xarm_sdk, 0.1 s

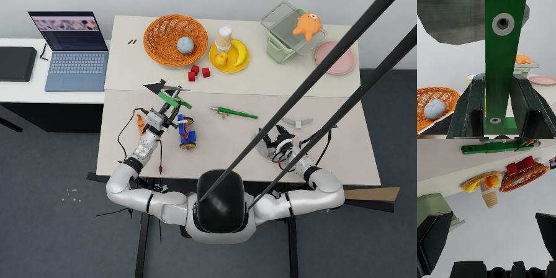R 314 -198 112, 82 44 -36, -31 87 37, 81. L 356 148 247, 77 -56 30, -57 -82 -5, 20. Camera -37 39 1046, 31 0 -95, 1 -100 1
right.set_servo_cartesian([313.6, -197.5, 112.2, 134.0, 58.6, 157.9])
right.set_gripper_position(838)
left.set_servo_cartesian([356.1, 147.6, 247.2, -10.0, -72.2, 154.5])
left.set_gripper_position(207)

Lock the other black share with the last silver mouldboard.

right.set_servo_cartesian([286.7, -191.5, 78.9, 158.2, 52.1, 192.9])
right.set_gripper_position(850)
left.set_servo_cartesian([356.0, 147.5, 247.0, -9.7, -72.2, 154.2])
left.set_gripper_position(0)
